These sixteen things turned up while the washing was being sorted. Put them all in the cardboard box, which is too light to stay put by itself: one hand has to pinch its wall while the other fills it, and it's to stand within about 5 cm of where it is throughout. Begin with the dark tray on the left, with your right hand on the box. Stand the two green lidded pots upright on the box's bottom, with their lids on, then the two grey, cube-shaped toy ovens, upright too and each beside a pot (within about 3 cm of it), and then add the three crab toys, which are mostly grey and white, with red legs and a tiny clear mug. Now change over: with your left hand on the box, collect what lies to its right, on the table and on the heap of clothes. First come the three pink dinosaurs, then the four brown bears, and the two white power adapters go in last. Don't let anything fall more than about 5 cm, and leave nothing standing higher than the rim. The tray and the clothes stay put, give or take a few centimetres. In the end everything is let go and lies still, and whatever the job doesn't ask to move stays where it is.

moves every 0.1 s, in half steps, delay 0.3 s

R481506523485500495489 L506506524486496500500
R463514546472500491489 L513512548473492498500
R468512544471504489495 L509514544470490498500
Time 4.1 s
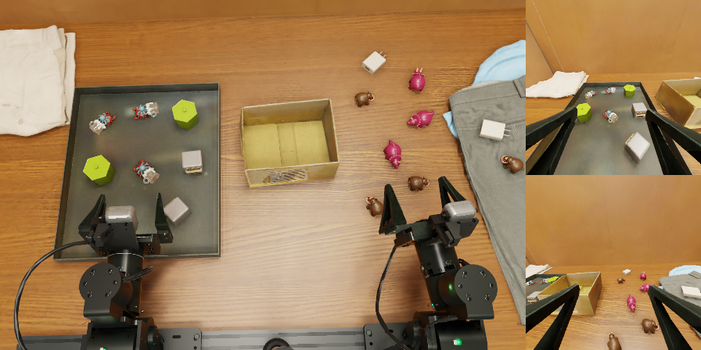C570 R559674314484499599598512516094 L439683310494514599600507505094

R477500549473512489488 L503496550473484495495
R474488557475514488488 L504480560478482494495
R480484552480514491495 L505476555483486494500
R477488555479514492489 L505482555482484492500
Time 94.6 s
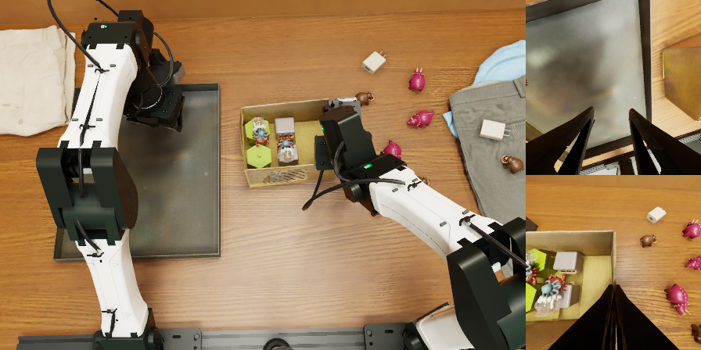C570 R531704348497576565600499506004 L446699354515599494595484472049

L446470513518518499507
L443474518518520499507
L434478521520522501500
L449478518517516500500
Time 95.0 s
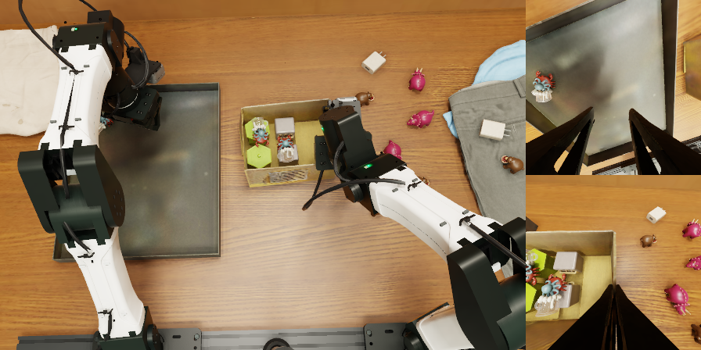C570 R531704348497576565600499506004 L435699355513599497593487465052

L446482521517518500500
L441486525517520500500
L435486531520522501500
L444480528520518501500
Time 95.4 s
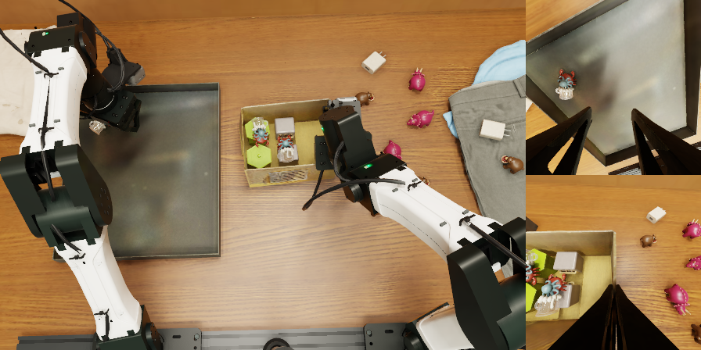C570 R531704348497576565600499506004 L425700356511599500590490459055

L462486530520518501506
L478490532520518501506
L485496531518518499500
L488498522516516499500
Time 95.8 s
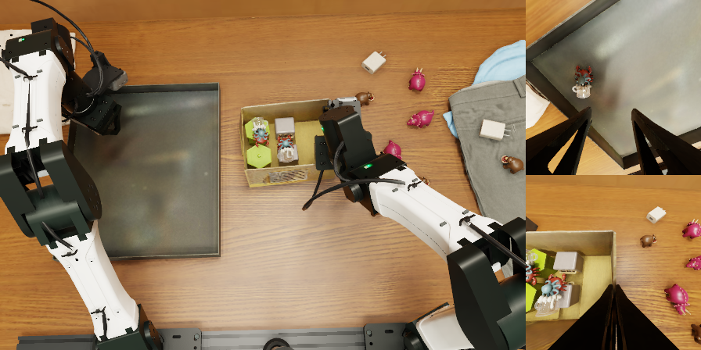C570 R531704348497576565600499506004 L414703357510599503587493451058

L491498514513512496500
L495498510510510496500
L498496510510508496500
L500496511510508496500
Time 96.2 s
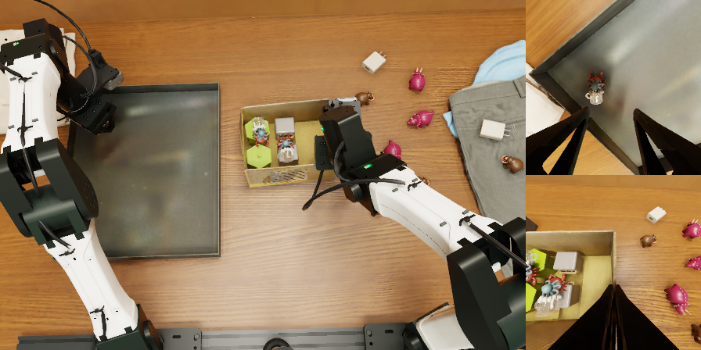C570 R531704348497576565600499506004 L411706360508599508583498444061

L498496510509508495500
L498494513509508495500
L501490510509504495500
L505486511509504495500
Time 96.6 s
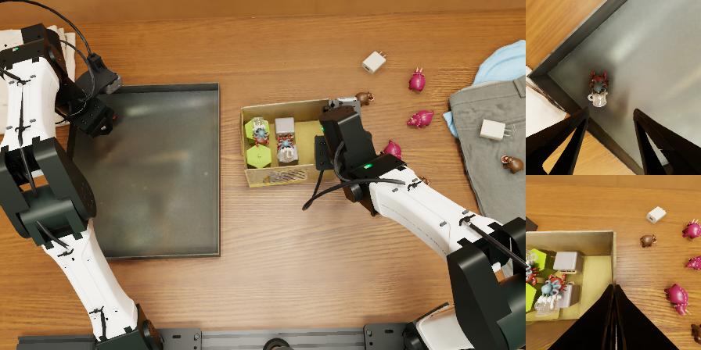C570 R531704348497576565600499506004 L409708361508599509581499441061

L510482510509502495500
L508480512509502495500
L510478510509500495500
L510478510509500495500
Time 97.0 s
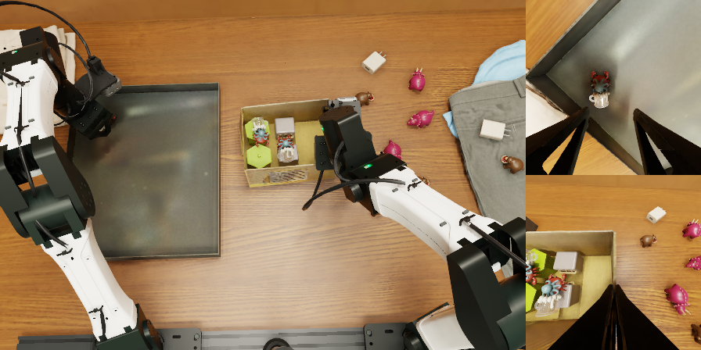C570 R531704348497576565600499506004 L408710361508599509579499439061

L510478510509500495500
L508478512509500495500
L508476512509500495500
L508476512509500495500
L508476512509500495500
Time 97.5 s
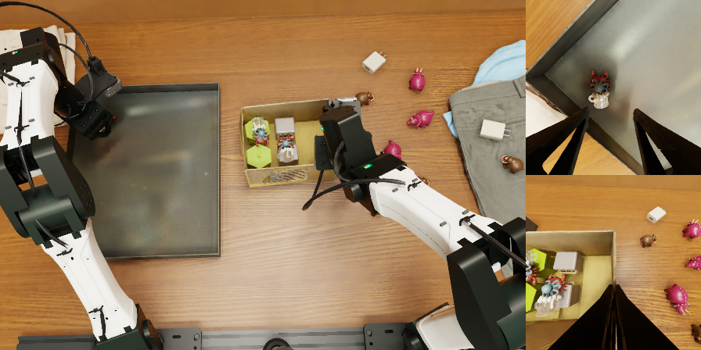C570 R531704348497576565600499506004 L408710360508599509579499439061

L508476512509500495500
L508476512509500495500
L508478512509500495500
L508478512509500495500
L505478511509500497500
L504478510509500497500
L503478509507500499500
L503478509507500499500
L503478509507500499500
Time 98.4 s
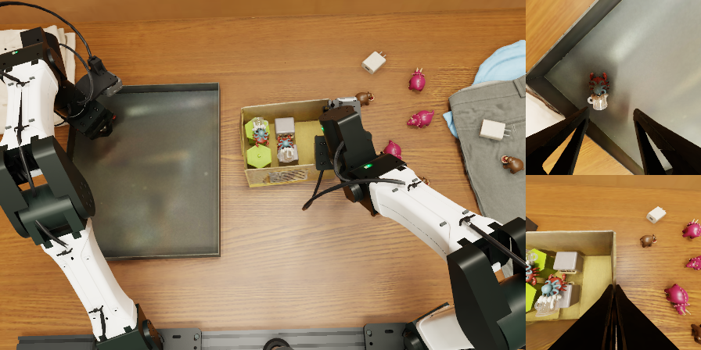C570 R531704348497576565600499506004 L409710361509599510579498439061

L503478509507500499500
L503478509507500499500
L503480509507500499500
L500480508506500500500
L498480507
L498480507
L498480507
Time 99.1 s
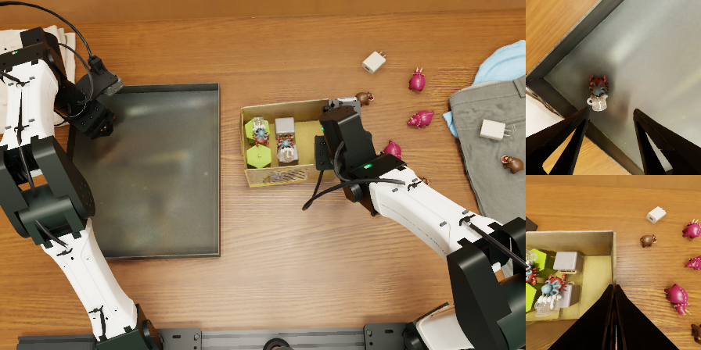C570 R531704348497576565600499506004 L409710361511599510579498439061

L489504521506506500500
L481526535506512500500
L482548531504510502500
L491576511497508500500
L500574497493504498500
L503568489489504497500
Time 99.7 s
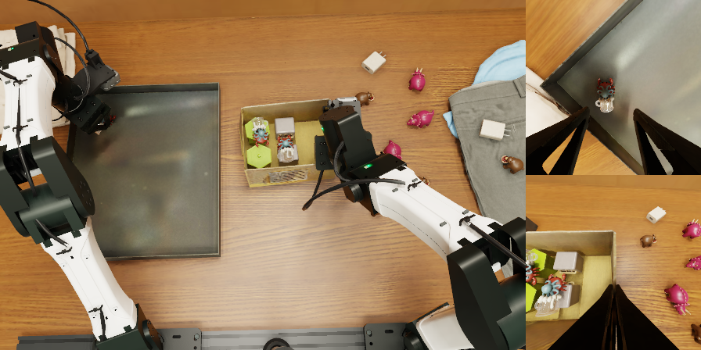C570 R531704348497576565600499506004 L407709366510598515577502437061

L503566489489502497500
L505566490492502497500
L505564487492500497489
L506562483489500497489
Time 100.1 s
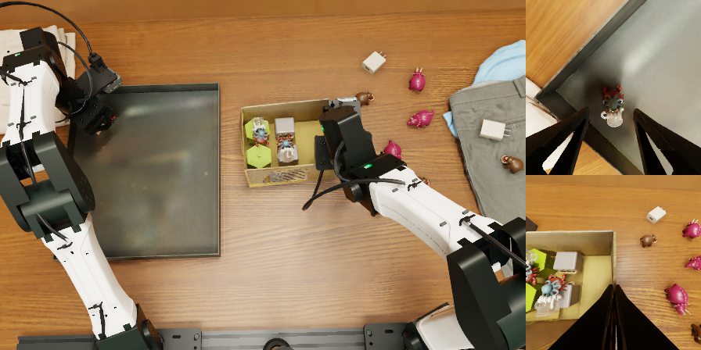C570 R531704348497576565600499506004 L406715367509598516576503435061

L506552483489500497460
L505544485490500495460
L505538485492500497466
L505538485492500497466
